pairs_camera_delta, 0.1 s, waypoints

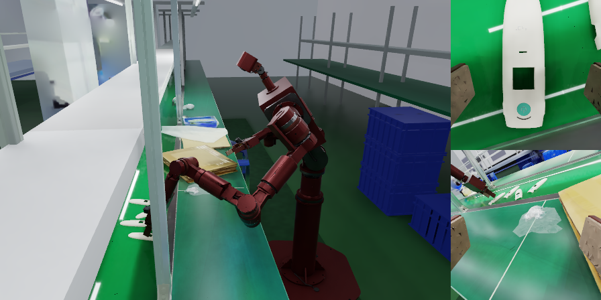R 36 11 1773, -75 42 -51, -51 14 85, 74. L -286 299 1287, -41 83 38, 19 -33 92, 74. Base. Head 6 60. Camera 762, 0 -94 -34

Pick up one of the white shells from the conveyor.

R: position x=+0 y=+0 z=+0 rotation rx=+0.4 ry=-0.1 rz=-0.1 grip=-1 | L: position x=-2 y=+1 z=-1 rotation rx=+0.1 ry=-0.6 rz=-0.2 grip=-18 | base forward=+0 left=+0 turn_left=+0.0
